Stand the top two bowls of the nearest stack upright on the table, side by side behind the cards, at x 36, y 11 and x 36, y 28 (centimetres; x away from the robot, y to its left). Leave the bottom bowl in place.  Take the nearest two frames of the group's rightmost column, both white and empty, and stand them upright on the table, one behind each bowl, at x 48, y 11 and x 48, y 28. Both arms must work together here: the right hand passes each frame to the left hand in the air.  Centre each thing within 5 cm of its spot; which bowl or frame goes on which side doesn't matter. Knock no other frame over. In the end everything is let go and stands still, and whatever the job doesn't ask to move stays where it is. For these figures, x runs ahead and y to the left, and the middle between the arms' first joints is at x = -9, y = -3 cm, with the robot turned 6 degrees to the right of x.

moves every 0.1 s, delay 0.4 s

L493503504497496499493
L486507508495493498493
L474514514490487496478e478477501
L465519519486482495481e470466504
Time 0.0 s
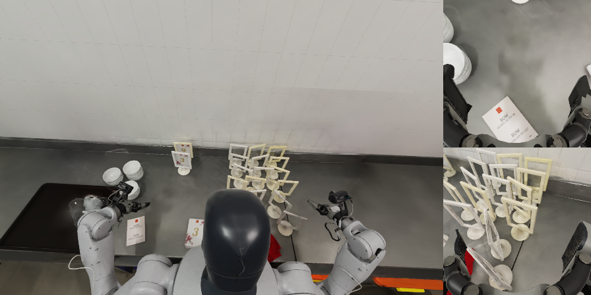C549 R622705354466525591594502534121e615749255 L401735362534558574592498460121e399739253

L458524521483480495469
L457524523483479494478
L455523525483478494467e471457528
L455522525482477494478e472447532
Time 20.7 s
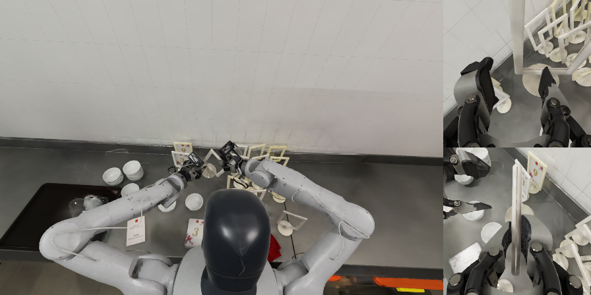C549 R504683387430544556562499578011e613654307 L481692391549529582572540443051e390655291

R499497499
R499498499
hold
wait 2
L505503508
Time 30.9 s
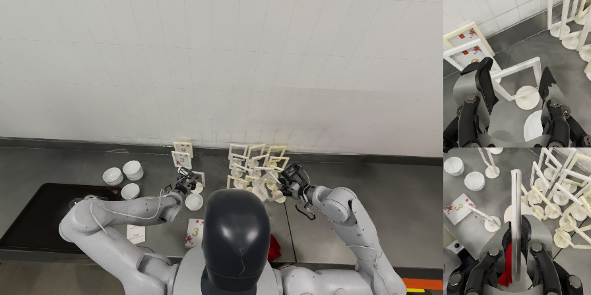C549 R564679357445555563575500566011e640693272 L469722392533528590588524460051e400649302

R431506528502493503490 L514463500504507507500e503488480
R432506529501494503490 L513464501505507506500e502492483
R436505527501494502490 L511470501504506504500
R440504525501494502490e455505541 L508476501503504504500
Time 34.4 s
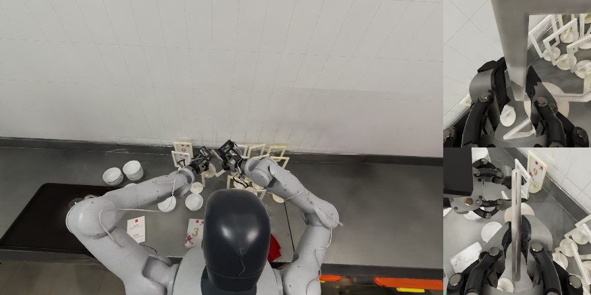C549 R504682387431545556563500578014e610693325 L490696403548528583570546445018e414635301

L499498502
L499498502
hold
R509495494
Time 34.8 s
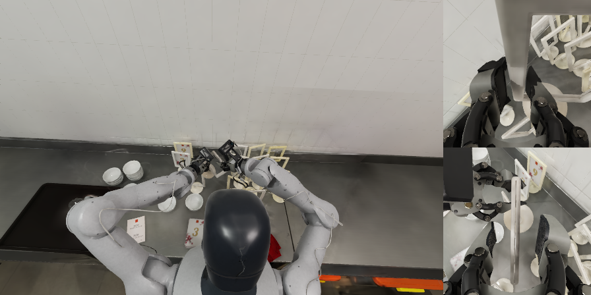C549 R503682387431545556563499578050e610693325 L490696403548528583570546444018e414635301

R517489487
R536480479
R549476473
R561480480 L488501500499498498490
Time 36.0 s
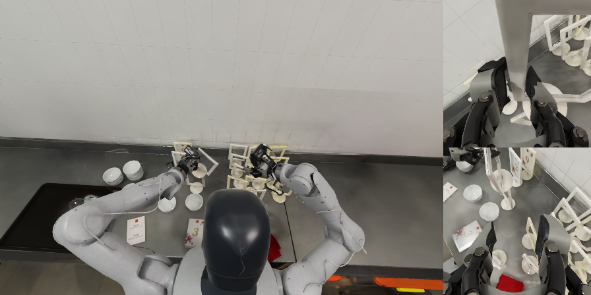C549 R536673374431546556563499578050e628695306 L468698405538527589583532455018e401642294

L430512504496485488490
L437526503496487489490e479536484
L441536503497489490490e481539490
L455553502497492492490
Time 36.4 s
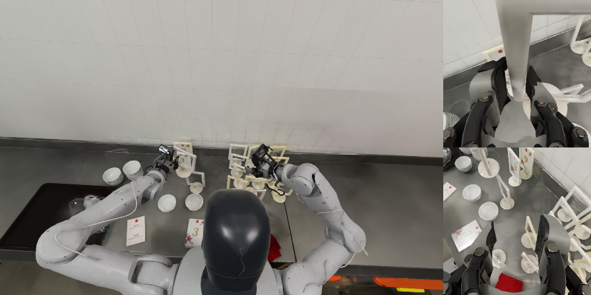C549 R536673374431546556563499578050e629695306 L443701407526528592594516468018e389652285

Re503496496 L467561502498494494490
Re503496496 L483571499497497497490
L491573499
L496576498e505516534
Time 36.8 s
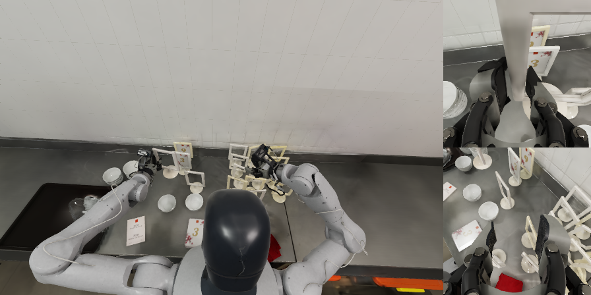C549 R536673374431546556563499578050e629695305 L416714409514529595599500486018e382666281

L496579497e509516541
L497569496
L499559497
L500537498
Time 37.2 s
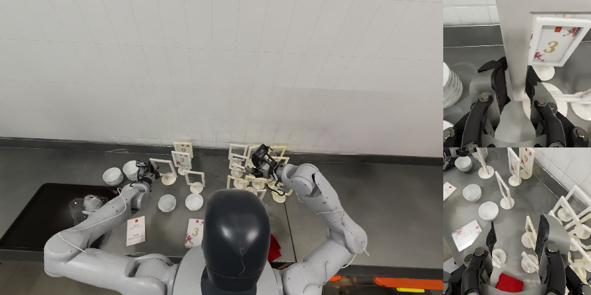C549 R536673374431546556563499578050e629694305 L411737410512530595599497488018e381674288

L501523498
L500509499500500500535
L501504500500500500535
L500501500500500500529
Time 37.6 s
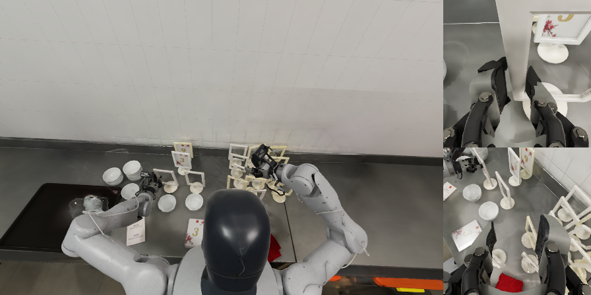C549 R536673374431546556563499578050e629694305 L410763410512532594599497488018e385679302

L500501500500500500510
hold
hold
hold
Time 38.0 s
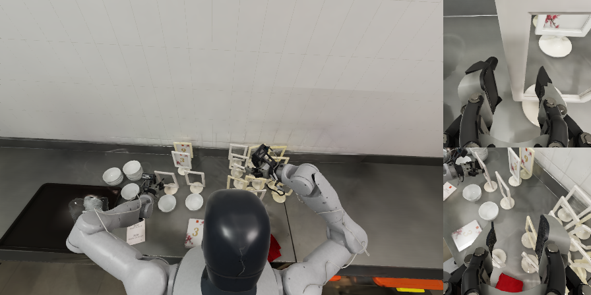C549 R536673374431546556563499578050e629694305 L410765410512531594599497489050e386681304

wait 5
L499495491
L499491483
L496483468
L495476458
L502477462500500496500
L500480475502499497500e496573409
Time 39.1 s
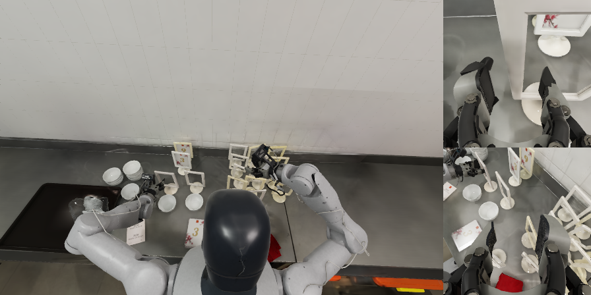C549 R536673374431546556563499578050e630694305 L410763406512531594599497488051e384681298

L496475469e507585396
L497478468e511591394
L499478466e515596392
L499483473e515600399
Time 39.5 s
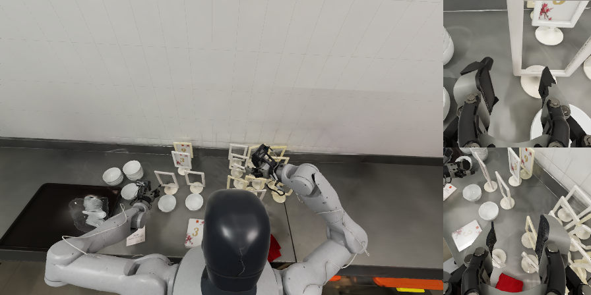C549 R536673374431546556563499578050e630694305 L408757394512532594599497488051e378682280

L500488480e515604408
L502492487501499497500e515606418
L505494493501499497500e515604428
L507495497501500497500e515599437
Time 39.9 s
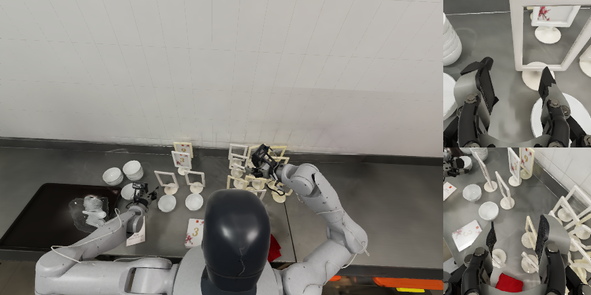C549 R536673374431546556563499578050e630694305 L407753388512532594599499488051e377679272

L509496500501500497500e516593447
L511497502502501497500e515585456
L514498504502501497500e514576466
L519499507502502496500e512563479
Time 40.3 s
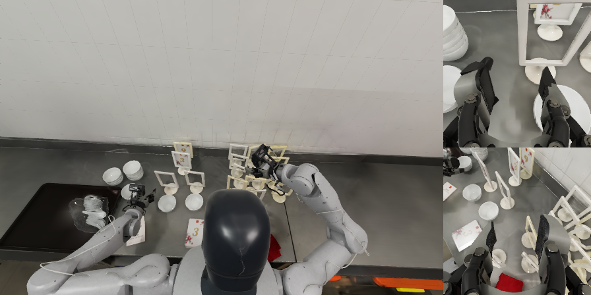C549 R536673374431546556563499578050e630694305 L404751383510533594599499489051e377683262

L523498509502503495500e509545492
L516495508503502497500e504522500
L505496503
hold
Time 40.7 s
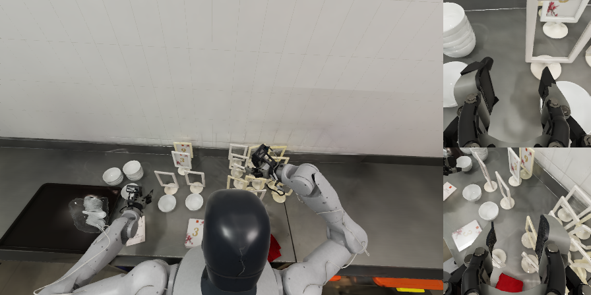C549 R536673374431546556563499578050e630694305 L403751382509534594600499490051e379697252

hold
hold
hold
hold
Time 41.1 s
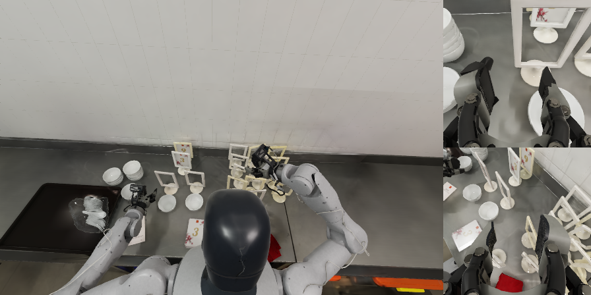C549 R536673374431546556563499578050e630694305 L407750384512531594599497489051e381705250

hold
hold
hold
hold
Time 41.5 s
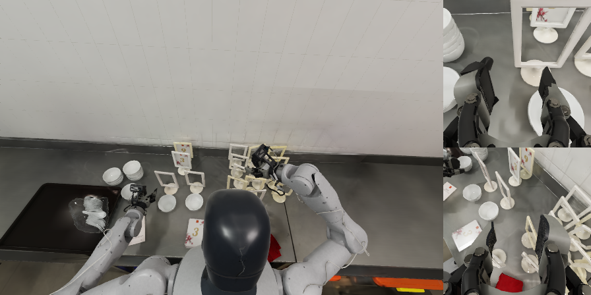C549 R536673374431546556563499578050e630694305 L407750384512531594599497489051e381705250

hold
hold
hold
hold
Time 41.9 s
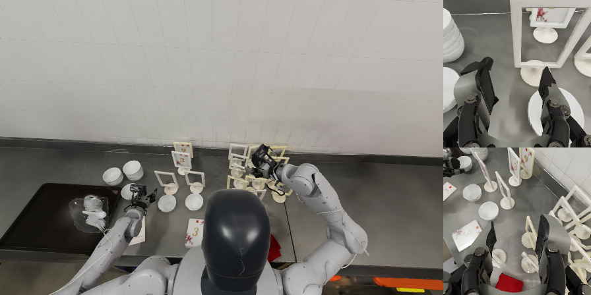C549 R536673374431546556563499578050e630694305 L407750384512531594599497489051e381705250

hold
hold
hold
hold
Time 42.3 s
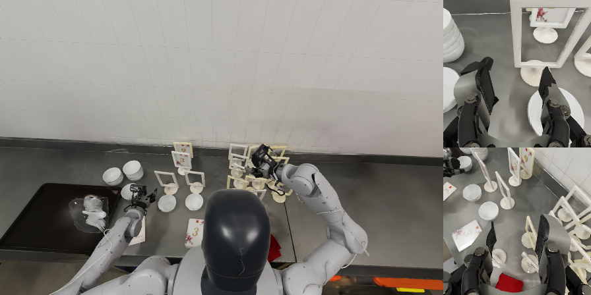C549 R536673374431546556563499578050e630694305 L407750384512531594599497489051e381705250

done
